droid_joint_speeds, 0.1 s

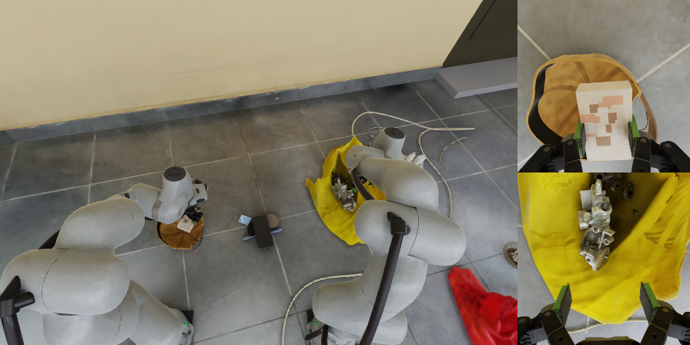R joints -17 8 -1 -123 0 131 -43, 527 -485 176, 0 0 -100, 42 -91 0, 82. L joints -35 -15 29 -157 16 143 4, 389 257 133, 2 5 -100, -40 -91 -5, 50. Camera -128 4 1224, 57 -3 -82, -1 -100 3

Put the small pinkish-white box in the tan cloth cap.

[0.00, 0.00, 0.00, 0.00, 0.00, 0.00, 0.00, 0.05, -0.01, 0.09, 0.20, -0.01, -0.01, 0.09, 0.31, 0.89]
